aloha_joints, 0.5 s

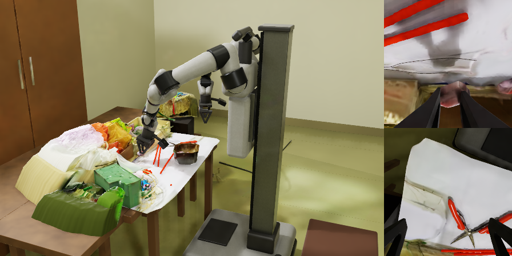R joints -51 87 -68 -131 -79 -59 -31, 249 -250 137, 0 0 -100, -36 93 0, 89. L joints -66 35 -92 -89 -57 -15 -42, 442 97 52, 31 -1 -95, -2 100 -1, 20. Camera -436 1681 831, 34 -87 -34, -93 -37 0
[-1.152, 0.613, -1.603, -1.551, -0.990, -0.264, -0.741, 0.22, -0.884, 1.510, -1.184, -2.294, -1.381, -1.031, -0.541, 0.99]

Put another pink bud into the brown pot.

[-1.264, 0.727, -1.682, -2.010, -0.659, -0.028, -1.019, 0.09, -0.884, 1.510, -1.184, -2.294, -1.381, -1.031, -0.541, 1.00]
